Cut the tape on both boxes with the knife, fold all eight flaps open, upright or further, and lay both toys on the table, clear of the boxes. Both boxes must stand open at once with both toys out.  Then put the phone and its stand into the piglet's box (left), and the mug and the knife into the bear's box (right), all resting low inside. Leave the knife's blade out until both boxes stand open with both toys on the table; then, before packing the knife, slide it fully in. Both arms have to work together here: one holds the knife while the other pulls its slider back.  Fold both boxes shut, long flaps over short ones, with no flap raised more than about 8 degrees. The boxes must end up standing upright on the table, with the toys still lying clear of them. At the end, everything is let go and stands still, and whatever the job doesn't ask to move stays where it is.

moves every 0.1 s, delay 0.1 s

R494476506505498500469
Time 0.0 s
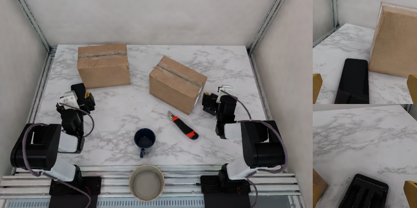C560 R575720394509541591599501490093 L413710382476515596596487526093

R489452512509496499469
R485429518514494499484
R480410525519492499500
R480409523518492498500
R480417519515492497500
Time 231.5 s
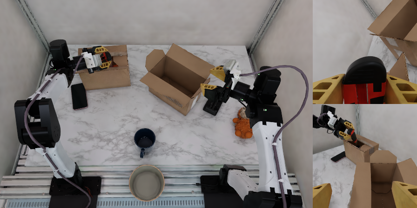C560 R543650366416516552553501585066 L455674409589513544527563427039

L502512496494502498490
L502512497494502498490
L502512497494502498490
L502512497494502498490
L502512496494502498490
L502512497494502498490
L502512497494502498490
L502512497494502498490
L501511497494502498490
L501511497494502498490
L501510496494502499490
L502509496495501499490
L502508496495501499490
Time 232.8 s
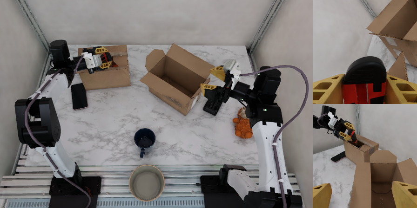C560 R543650366416516552553501585066 L455675409589513543527562426039

L501508496495501499490
L501508496495501499490
L501508496495501499490
L501508496495501499490
L501508496495501499490
L501508496495501499490
L501508496495501499490
L501507497496501499490
L501505497497501499490
L501503498
L500502499
hold
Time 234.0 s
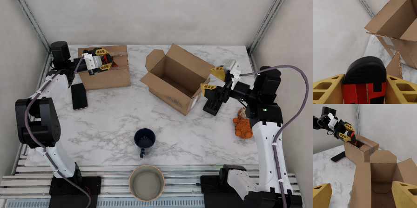C560 R543650366416516552553501585066 L455676408590514542527560425039

hold
L499502505498501499490
L498504510
L496502515
L494496518
L493492519
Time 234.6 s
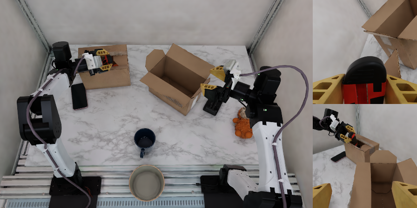C560 R543650366416516552553501585066 L455678410591514540526557422039

L492493518
L492487515502498501490
L492481512503498501490
L493476510503498501490
L494473508503498501490
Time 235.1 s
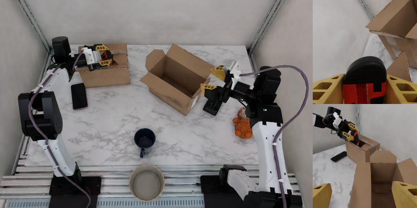C560 R543650366416516552553501585066 L454676414591513539526556422039

L495475509503498501490
L495477509
L495476511503499501490
L494474514503498502490
L494474515503498501490
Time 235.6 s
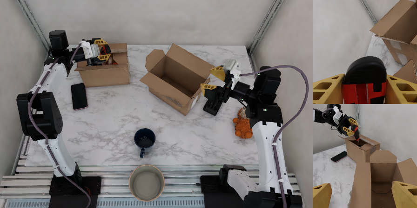C560 R543650366416516552553501585066 L454670416591514539526555421039

L494476514502498501490
L494479516500498500490
L495481518497498499490
L496483519494497498490
L497485519493497497490
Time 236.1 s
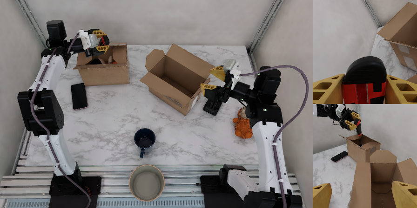C560 R543650366416516552553501585066 L453663421591514539527553420039

L497485519492497497490
L498486519492497497490
L499486519492497497490
L500486519491497497490
L500487519491496497490
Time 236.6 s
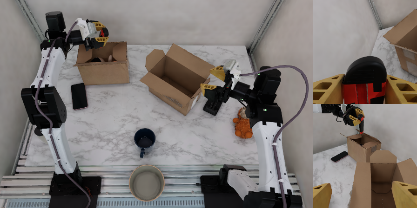C560 R543650366416516552553501585066 L452659428591513540531543415039

L500488519491496498490
L500490513495497499490
L499491508500497500490
L500495504
L500496504502498501490
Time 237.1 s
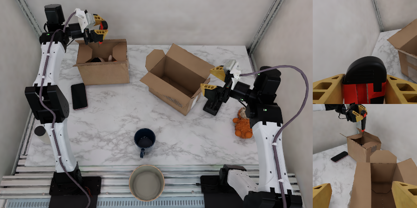C560 R543650366416516552553501585066 L452655432591513540534535413039

L500496504502498502490
L500496504502498502490
L500496504503498502490
L500497505503498502490
L500497505504498502490
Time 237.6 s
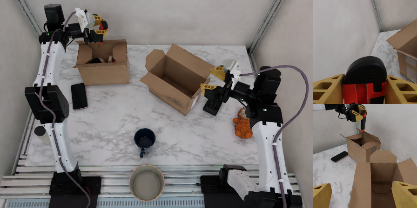C560 R543650366416516552553501585066 L452655432591513540534534412039

L500497505504498502490
L500497505504498502490
L500497505504498502490
L500497505504498502490
L500497505504498502490
L500497505503498502490
L499498504503498501490
L499499503
L499500502
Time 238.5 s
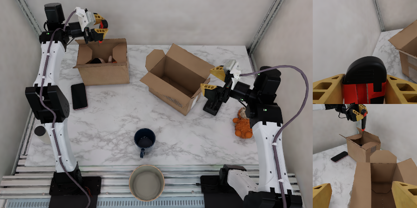C560 R543650366416516552553501585066 L452654432590513541534535413039

L499500502
L499500502
L499500502
hold
hold
hold
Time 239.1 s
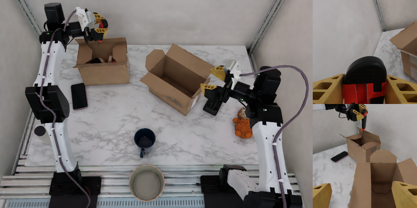C560 R543650366416516552553501585066 L452654433590513542535537414039

hold
hold
hold
hold
hold
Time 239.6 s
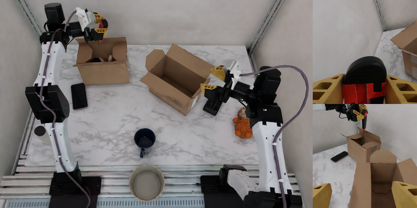C560 R543650366416516552553501585066 L452654433590513542535538414039

hold
hold
hold
hold
L497496504499496498490
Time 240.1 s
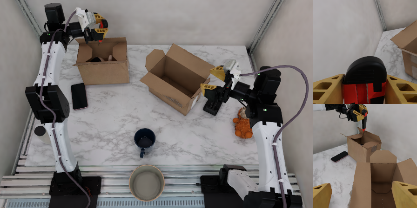C560 R543650366416516552553501585066 L452655433590513542535538414039

L494493510498492496490
L492489514499489494490
L492476515503488494490
L492469514505488493490
L493464514506488493490
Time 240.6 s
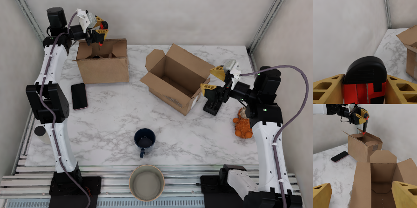C560 R543650366416516552553501585066 L450660438586513550545527415039

L495463513507489493490
L496463513507489493490
L497465513507489493490
L496469514507489493490
L494471514506488493490
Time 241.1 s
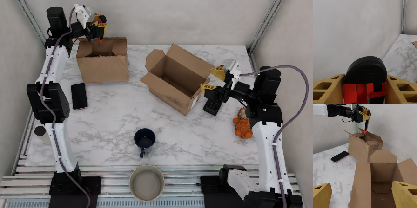C560 R543650366416516552553501585066 L447658444579509561558520421039

L492473515506488493490
L491474515506488493490
L490474516506488492490
L489473516507488492490
L489472516507487493490
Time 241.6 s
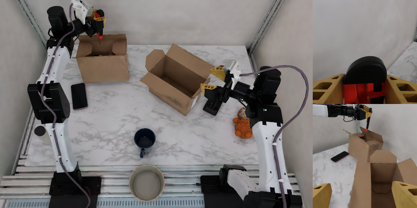C560 R543650366416516552553501585066 L444655450570505571570513430039

L489474517507487493490
L489476518506487493490
L488477518506487493490
L487478519506487493490
L486479520507487493490
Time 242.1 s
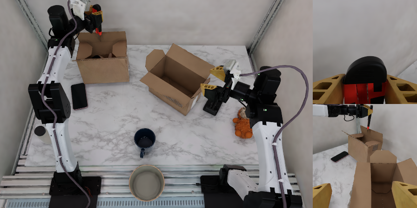C560 R543650366416516552553501585066 L440652454558502581581506442039

L486482521507487492490
L487487521505489493490
L490490520504491494490
L493490516504493496490
L495492514504495497490
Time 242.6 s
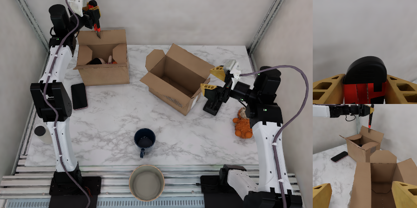C560 R543650366416516552553501585066 L435652460547500588588499453039

L497492512504497498490
L499493513505499498490
L499495512504499499490
L498491508506500500490
L497487504507500501490
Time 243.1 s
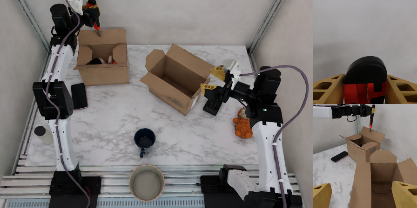C560 R543650366416516552553501585066 L433653463544500590590497456039

L497486502507501501490
L498486502507501501490
L499486502507501501490
L500486502507501501490
L500486502507501501490
L500486502507501501490
L500486502507501501490
L500486502507501501490
L500487502507501501490
L500491502505501501490
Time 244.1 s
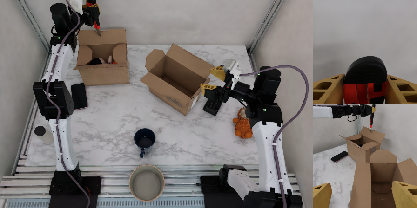C560 R543650366416516552553501585066 L433652463544498590590498456039

L500494501504501501490
L500494501504500500490
L500495500504500500490
L500495500504500500490
L500495500503501501490
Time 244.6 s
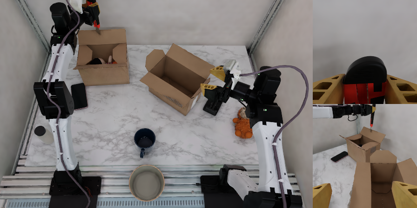C560 R543650366416516552553501585066 L433651464544497590590499456039

L500496500503501501490
L500497500
L500497500
L500497500
L500497500
L500497500
L500497500
L500497500
hold
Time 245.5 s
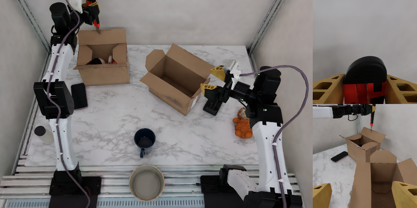C560 R543650366416516552553501585066 L433650464544496590590500456039

hold
hold
hold
L501493489
L503487479502500500490
L505483469
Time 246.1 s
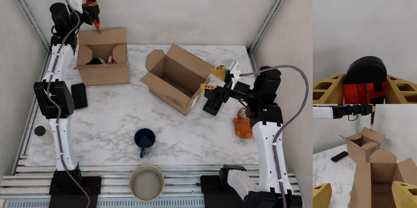C560 R543650366416516552553501585066 L434651464544495590590500456039

L506468459503499500490
L507448452506499500490
L507438448507499500490
L516455462504498508490
L527479479499498515490
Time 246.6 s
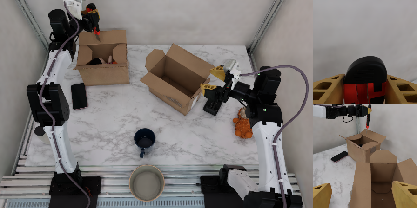C560 R543650366416516552553501585066 L435650453544498590590499456039

L526498490496498515490
L528517495490498518490
L525527496488497521490
L526531494487497524490
L527539493485498526490
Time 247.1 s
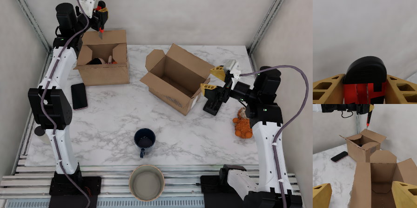C560 R543650366416516552553501585066 L446646450546506589587517454039

L529547490484500528490
L526552488483500529490
L521552486483501527490
L516548484485501525490
L507539487490500518490
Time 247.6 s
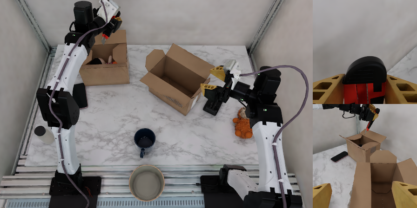C560 R543650366416516552553501585066 L459655448544529585577536448039

L501532489494499512490
L491530492496498507490
L484528493496498504490
L481514492
L479499493503498501490
